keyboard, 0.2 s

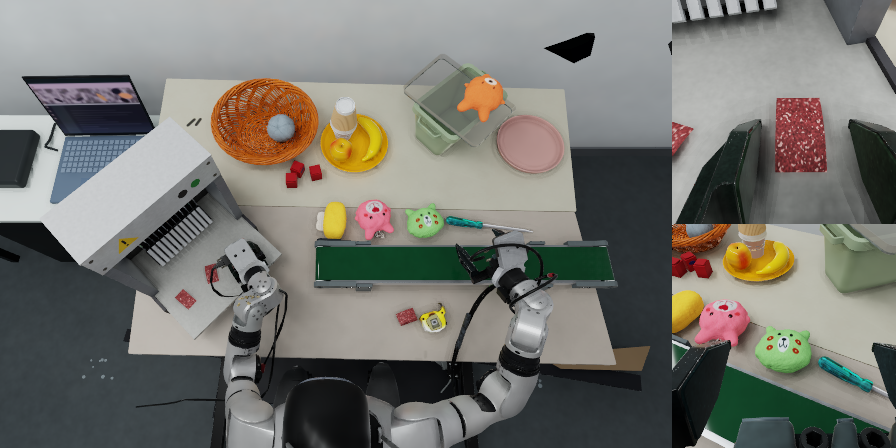R 289 808 271, -34 43 84, 93 1 37, 82. L -227 944 293, -49 51 70, 82 1 57, 48. Camera 1034, 0 93 36, 100 0 0

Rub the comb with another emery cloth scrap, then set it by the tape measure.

L> f3 x42
